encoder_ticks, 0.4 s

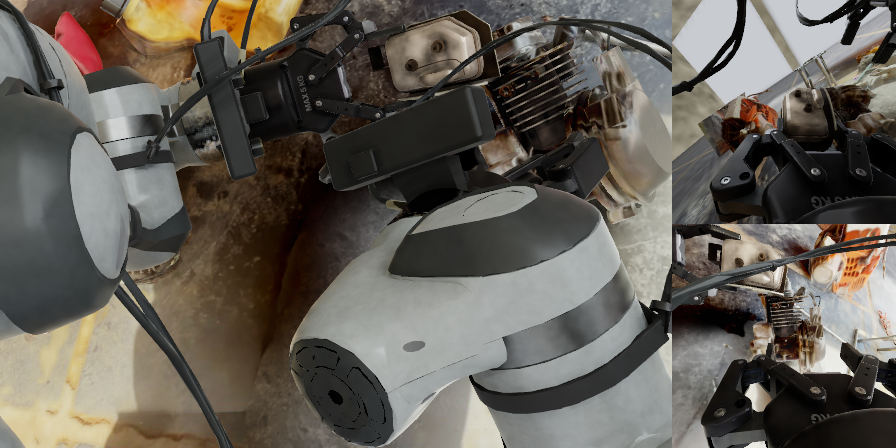R joints 38 8 16 -131 -69 130 -90, 436 67 196, 68 -24 -69, 10 -91 41, 87. L joints 0 35 18 -123 -93 80 11, 548 183 172, 22 -98 0, -81 -18 -56, 64. Camera 153 19 855, 31 29 -90, 8 -96 -28
2478,2143,2229,560,1260,3530,1028,87,2042,2443,2251,651,993,2955,2178,64

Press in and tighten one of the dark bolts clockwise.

2478,2143,2229,560,1260,3530,1028,87,2020,2419,2228,589,971,2984,2216,24
